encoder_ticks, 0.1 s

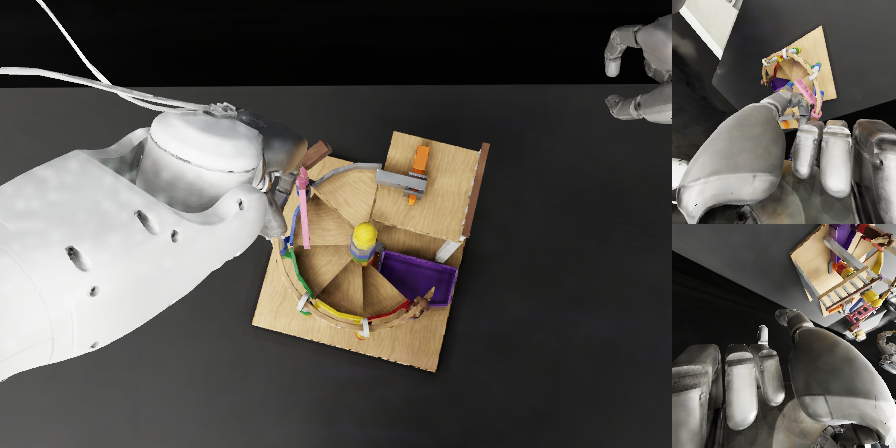R joints 101 -52 -16 70 -81 12 7, 583 -268 250, 2 26 -97, -100 6 0, 24, tips -48 -78 195, -44 -108 195, -26 -77 96, -8 -80 90, 10 -86 79. L joints 151 -20 -61 105 -28 15 -17, 418 92 304, -34 -1 -94, 94 4 -34, 0, tips -40 92 185, -40 97 186, -25 79 99, -6 81 93, 14 87 84. Camera 260 33 1030, 20 0 -98, 2 -100 0
3199,1462,1864,2848,1127,2189,2128,24,-48,-78,195,-44,-108,195,-26,-77,96,-8,-80,90,10,-86,79,3771,1823,1354,3241,1732,2223,1852,0,-40,92,185,-40,97,186,-25,79,99,-6,81,93,14,87,84

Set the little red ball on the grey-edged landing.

3199,1462,1864,2848,1127,2189,2128,26,-48,-78,195,-44,-108,195,-26,-77,96,-8,-80,90,10,-86,79,3759,1814,1357,3232,1712,2215,1861,0,-40,92,185,-40,96,186,-25,79,99,-6,81,93,14,87,84
